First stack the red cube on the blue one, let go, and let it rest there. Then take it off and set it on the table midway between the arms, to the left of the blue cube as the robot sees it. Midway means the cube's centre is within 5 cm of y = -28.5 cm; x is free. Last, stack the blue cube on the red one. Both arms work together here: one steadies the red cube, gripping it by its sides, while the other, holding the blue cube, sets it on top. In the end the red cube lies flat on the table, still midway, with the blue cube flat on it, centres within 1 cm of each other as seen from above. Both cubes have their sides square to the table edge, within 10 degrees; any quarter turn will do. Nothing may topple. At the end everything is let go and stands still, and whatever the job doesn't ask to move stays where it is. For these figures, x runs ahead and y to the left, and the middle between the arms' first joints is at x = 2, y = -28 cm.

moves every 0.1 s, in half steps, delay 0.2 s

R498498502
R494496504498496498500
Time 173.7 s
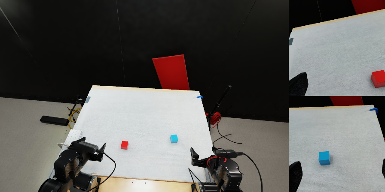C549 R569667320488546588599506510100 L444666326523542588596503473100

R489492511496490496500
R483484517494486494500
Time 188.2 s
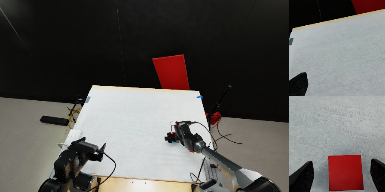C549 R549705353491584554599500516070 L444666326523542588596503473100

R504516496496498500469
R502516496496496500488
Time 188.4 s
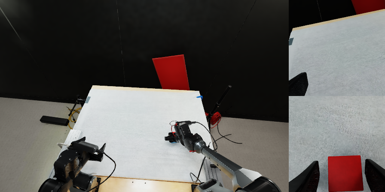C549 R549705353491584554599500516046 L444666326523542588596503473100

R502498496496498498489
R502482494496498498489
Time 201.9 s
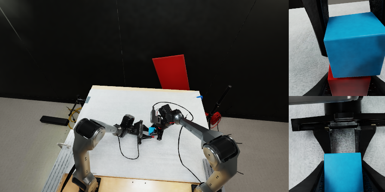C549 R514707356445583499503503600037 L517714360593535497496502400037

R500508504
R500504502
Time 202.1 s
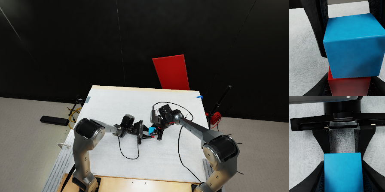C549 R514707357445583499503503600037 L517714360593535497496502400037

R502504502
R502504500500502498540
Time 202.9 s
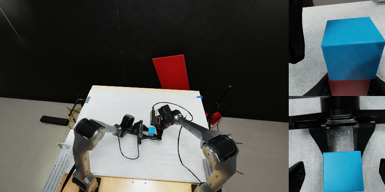C549 R514708357446584500504502600095 L517714360593535497496502400037

R530446500 L500500500500500500540
R538430504 L500500500500500502540
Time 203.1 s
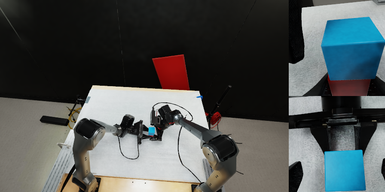C549 R515708356447585499504504600098 L516714361594535497496502400048

R542422503 L502500498500500502532
R546416501 L490486499500500502519
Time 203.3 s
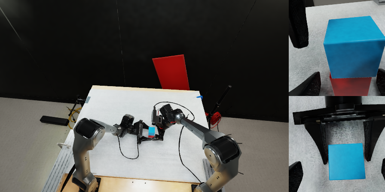C549 R517705356447585499504504600098 L516714361594535497496502400074

R548412499 L476472499500500500507
R534434498 L478472499
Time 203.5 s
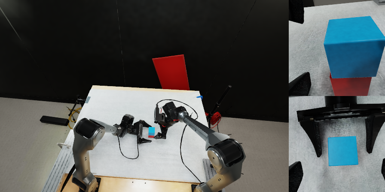C549 R520700356448585500505503600098 L516714361593535497496502400095

R524446499 L474456504
R518458497 L470444508
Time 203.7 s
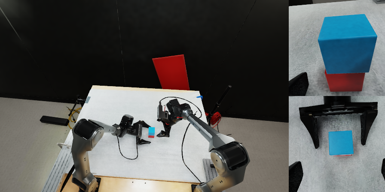C549 R525693357448585500505503600098 L513714359593538497496500400099

R518458499 L470438508504502496500
R516462499502498506500 L476444507504502494500
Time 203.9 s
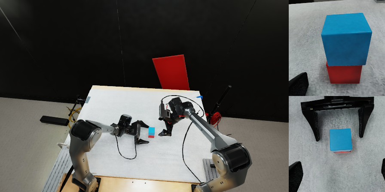C549 R526692356448585500504503600098 L511713360592538497497499400099

R510468499504498506500 L480450507504502494500
R506476500 L485452509506502494500
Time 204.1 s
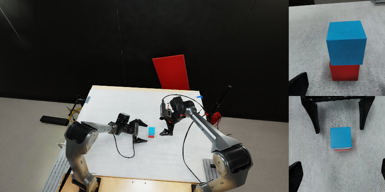C549 R527690356448585499504504600098 L509710360592538497497499400099

R502478500 L489454509506502494500
R502480500 L491454511508502494500
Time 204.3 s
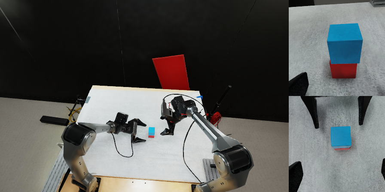C549 R528689356447585499504503600098 L507708360592538497497499400099

R502480500 L493456510508502494500
R502480500 L493456512508502494500
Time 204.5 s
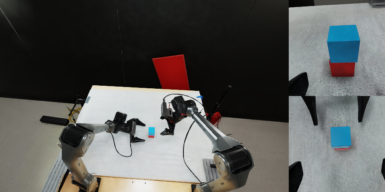C549 R528689356447585499504503600098 L505707359592538497497498400099

R502484500 L493454514508502494500
R500490502 L497456514508502494500
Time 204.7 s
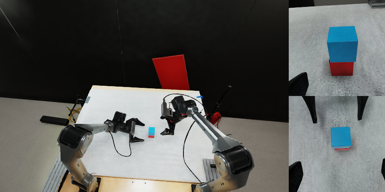C549 R528688356447585500504503600098 L504706359592539497497498400099

R500496502 L501460516507502492500
L503464514507502492500
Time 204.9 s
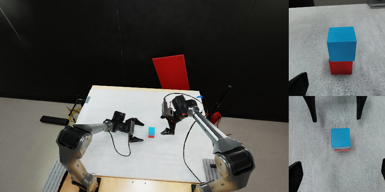C549 R528687356446584500503502600098 L503705359592539496497498400099

L505466516507500492500
L505466516508500494500
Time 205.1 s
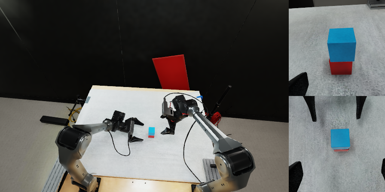C549 R528686356445584500503502600098 L503704359592539496496498400099

L505466516508500494500
L505472514508500494500
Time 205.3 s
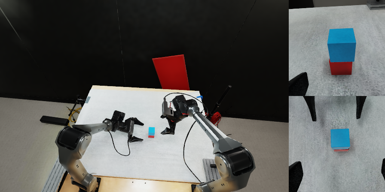C549 R528686356445584500503502600098 L503704359592538496496499400099

L502482508
L500492504
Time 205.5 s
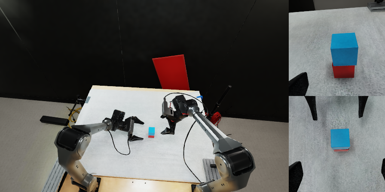C549 R528686356445584500503502600098 L503701360593537497496501400099

L500496502
hold
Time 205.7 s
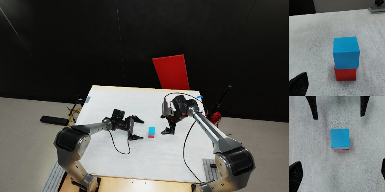C549 R528686356445584500503502600098 L503700360593536497496501400099

hold
hold
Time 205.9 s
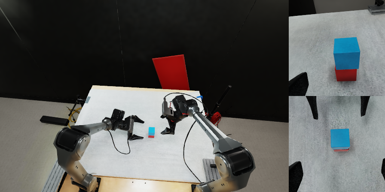C549 R528686356445584500503502600098 L503700361593536497496502400099

hold
hold
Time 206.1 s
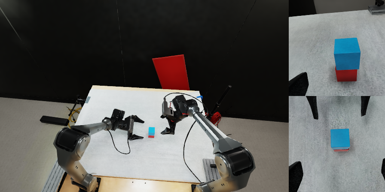C549 R528686356445584500503502600098 L503700361593536497496502400099

hold
hold
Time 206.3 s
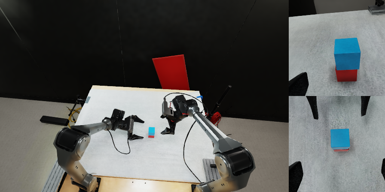C549 R528686356445584500503502600098 L504700361593536497496502400099

hold
hold
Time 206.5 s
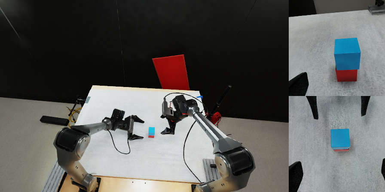C549 R528686356445584500503502600098 L504700361593536497496502400099

hold
hold
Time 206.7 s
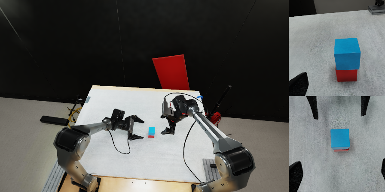C549 R528686356445584500503502600098 L504700361593536497496502400099

hold
hold
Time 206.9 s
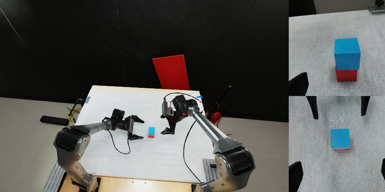C549 R528686356445584500503502600098 L504700361593536497496502400099

hold
hold
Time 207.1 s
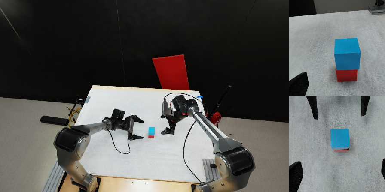C549 R528686356445584500503502600098 L504700361593536497496502400099

done
